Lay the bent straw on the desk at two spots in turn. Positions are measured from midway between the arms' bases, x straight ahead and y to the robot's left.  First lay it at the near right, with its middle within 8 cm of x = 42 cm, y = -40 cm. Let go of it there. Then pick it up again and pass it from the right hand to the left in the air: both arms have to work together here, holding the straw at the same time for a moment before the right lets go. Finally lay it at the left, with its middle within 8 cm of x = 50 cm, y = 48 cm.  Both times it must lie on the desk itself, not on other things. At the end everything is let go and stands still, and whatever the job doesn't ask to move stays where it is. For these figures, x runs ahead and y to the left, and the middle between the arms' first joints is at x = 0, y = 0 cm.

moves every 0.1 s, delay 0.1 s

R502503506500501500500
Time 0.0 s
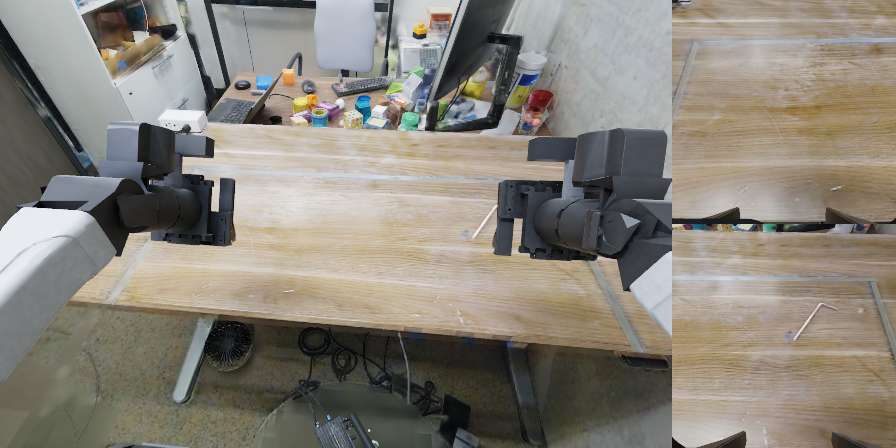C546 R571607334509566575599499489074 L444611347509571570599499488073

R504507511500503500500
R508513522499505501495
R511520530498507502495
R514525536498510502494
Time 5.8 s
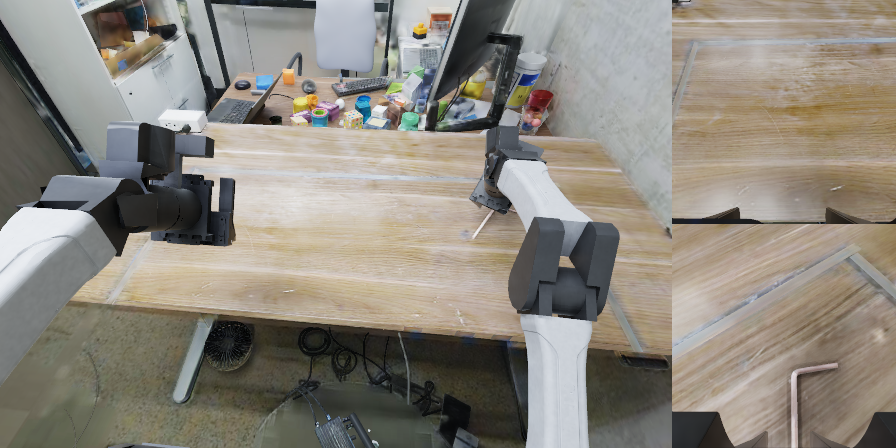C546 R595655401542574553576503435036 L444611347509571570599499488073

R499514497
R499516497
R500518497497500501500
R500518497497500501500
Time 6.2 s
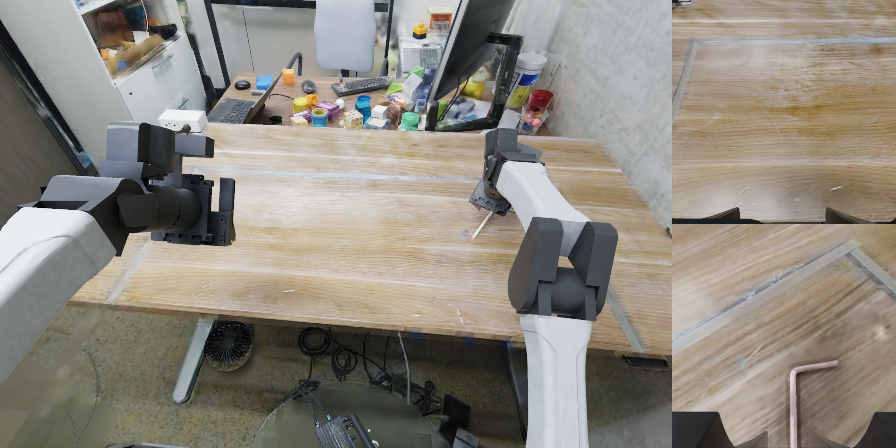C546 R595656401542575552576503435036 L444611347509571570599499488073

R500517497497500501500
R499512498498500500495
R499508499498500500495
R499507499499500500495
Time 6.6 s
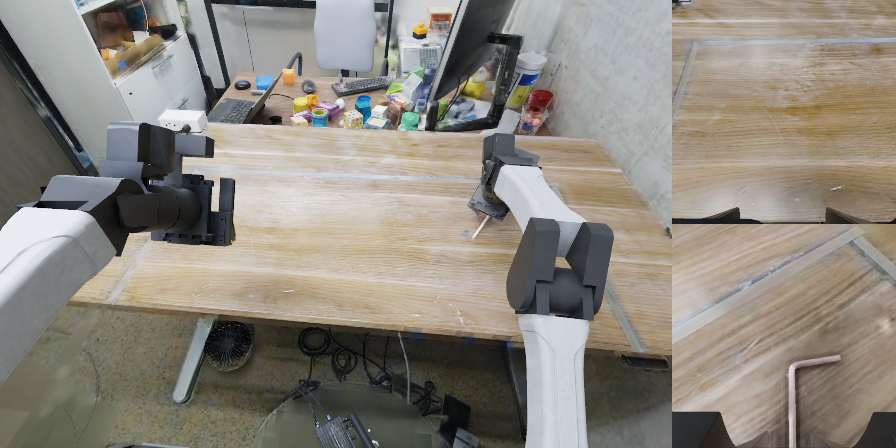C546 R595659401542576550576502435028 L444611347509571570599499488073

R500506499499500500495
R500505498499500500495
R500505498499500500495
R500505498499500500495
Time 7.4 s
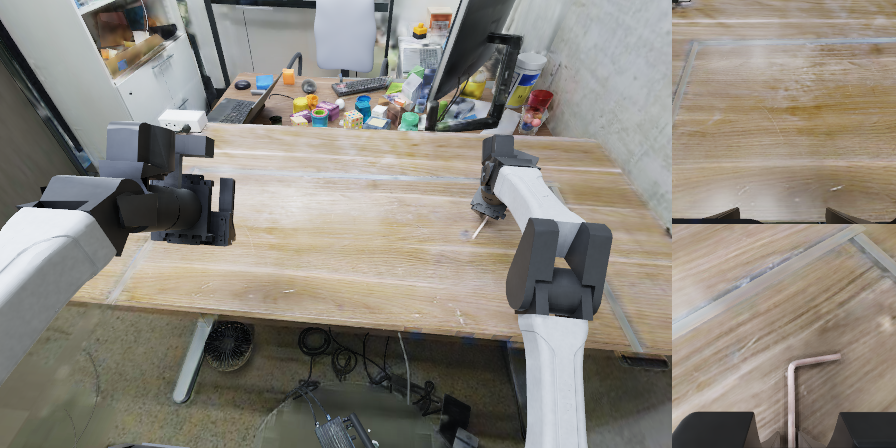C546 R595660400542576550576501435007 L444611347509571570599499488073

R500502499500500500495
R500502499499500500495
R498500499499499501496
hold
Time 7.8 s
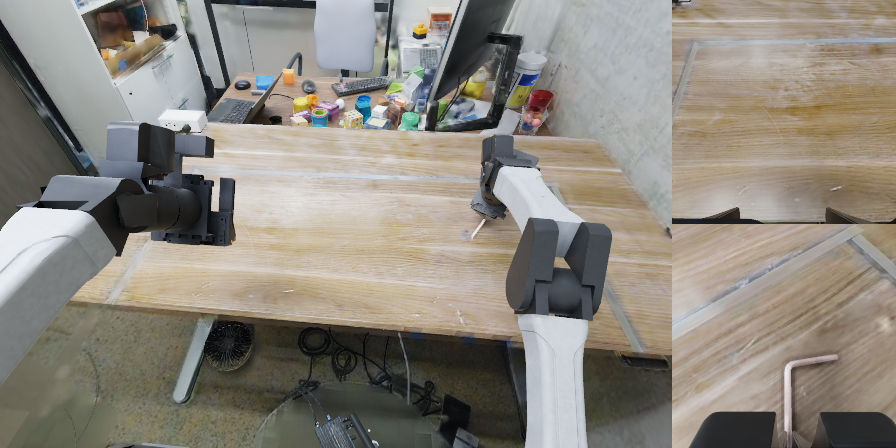C546 R596660400542576550575501434003 L444611347509571570599499488073

hold
R498500499499499501508
R498500499
R498500499
R498500499
R498500499
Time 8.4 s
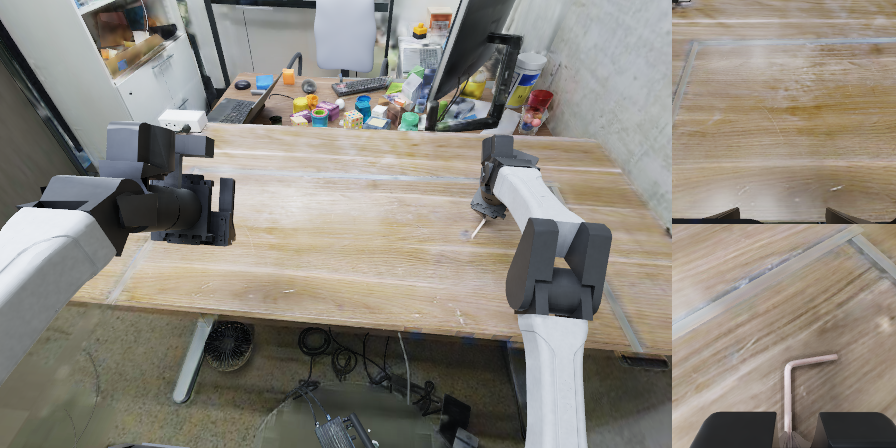C546 R596660400542576550575501434003 L444611347509571570599499488073

hold
hold
hold
hold
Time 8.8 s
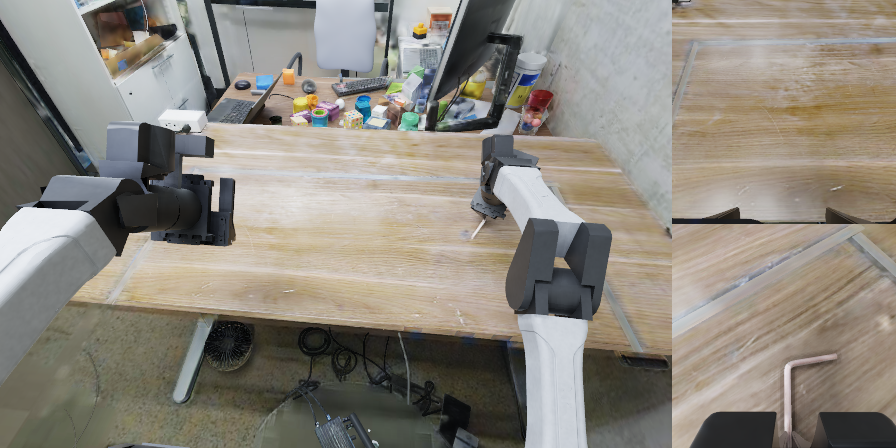C546 R595660400542576549576501435003 L444611347509571570599499488073

hold
R500495501501500500500
R501490501502501500500
R503480497504501499500
R504471494506501498500
R505463485508502498500
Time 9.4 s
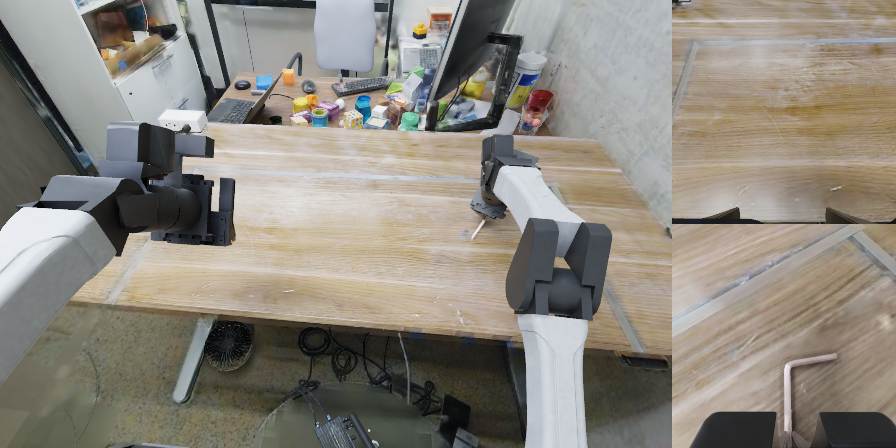C546 R595660399542576549576501435003 L444611347509571570599499488073

R508455479509502498500
R512452476512503498500
R516450478515505497500
R519455477515506496500
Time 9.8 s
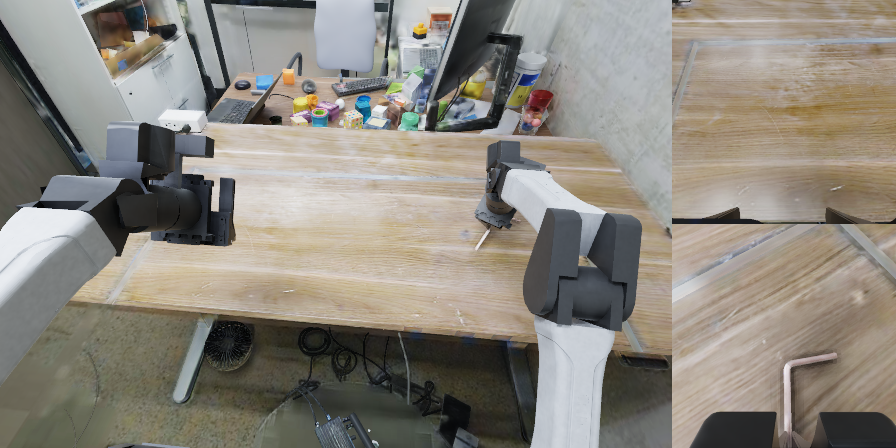C546 R595657387542578547575500434003 L444611347509571570599499488073

R519462476515506496500
R519468473514506496500
R518472470512506496500
R519471471512506496500
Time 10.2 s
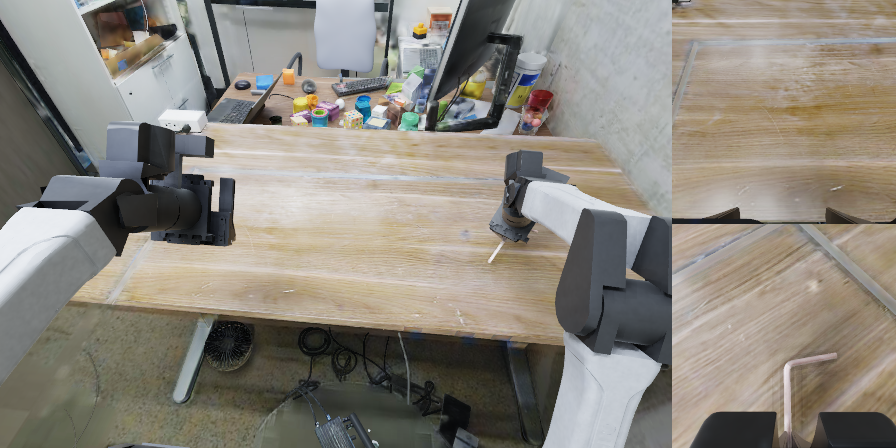C546 R598655374544577547572501431003 L444611347509571570599499488073

R519470472513506496500
R519472471513506496500
R518475470511505496500
R516482472509504497500
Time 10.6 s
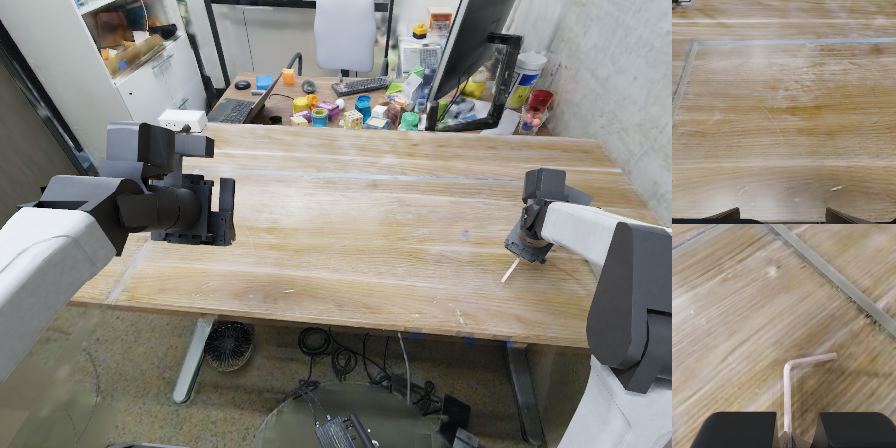C546 R602654361547575546568502427003 L444611347509571570599499488073

R514488476507503497500
R511489485507502497500
R508492491505501498500
R507493495505500498500
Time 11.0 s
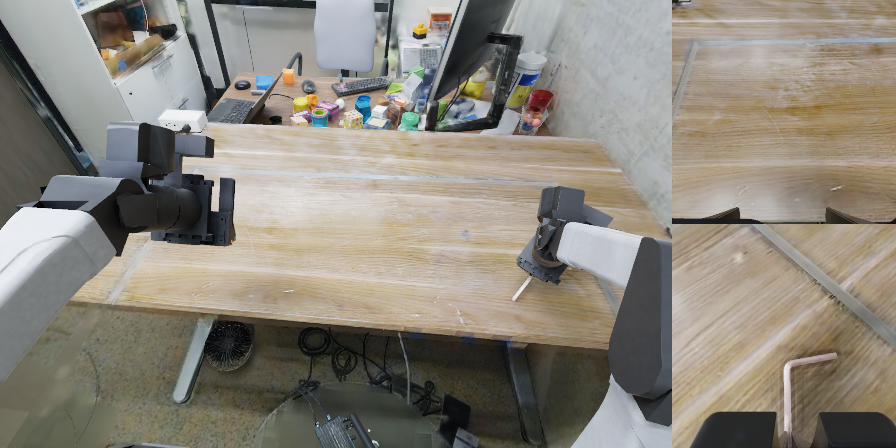C546 R604656353547577544566502425003 L444611347509571570599499488073

R507493496505500498500
R506493496505500497500
R506493498504500497500
R505492501504500497500
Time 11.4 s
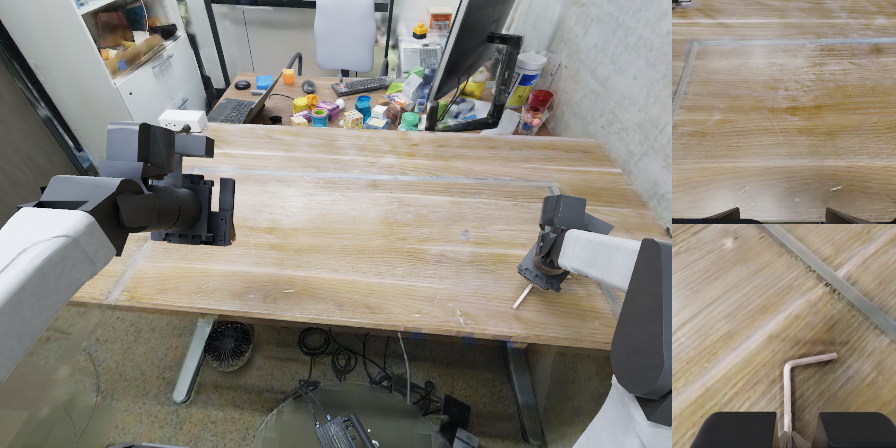C546 R605659350546578542566501425003 L444611347509571570599499488073

R506493502504500497500
R505496501504500498500
R505496501503501498500
R505499500503501498500
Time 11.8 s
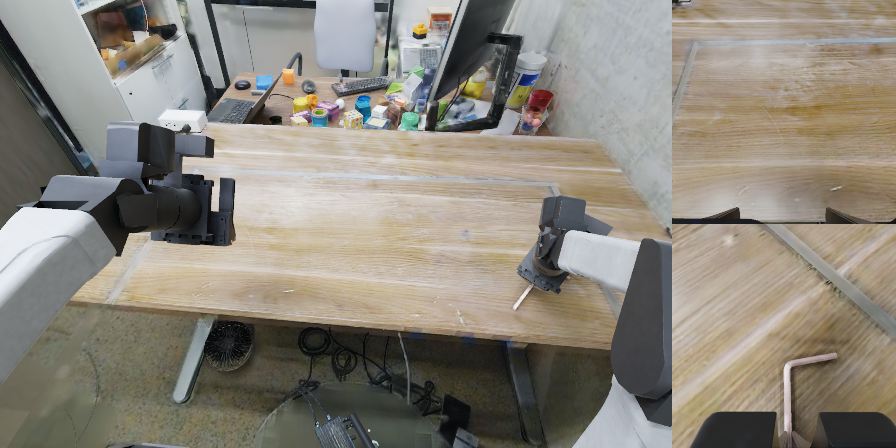C546 R605659350546578543567502426003 L444611347509571570599499488073

R505502499502501498500
R505501499
R505501499
R505499499502501498500
R505499499502501498500
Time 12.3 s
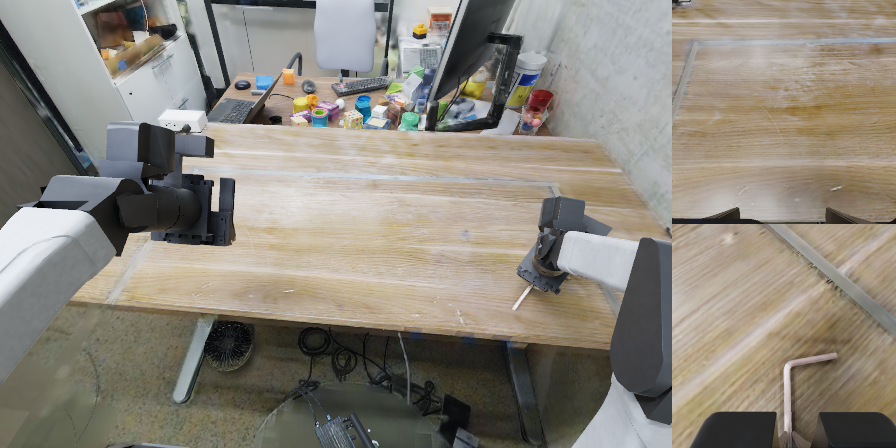C546 R605660351546578543567501426003 L444611347509571570599499488073

R505499499502501498500
R505499499502501498500
R505499498
R504499497
R502499496
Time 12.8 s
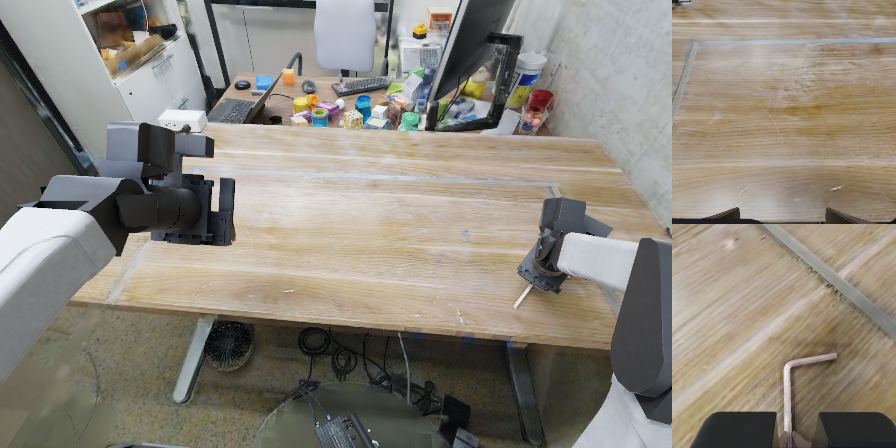C546 R606660351547576545567503426003 L444611347509571570599499488073

R501499495
R501499495
R501499495
R501499495
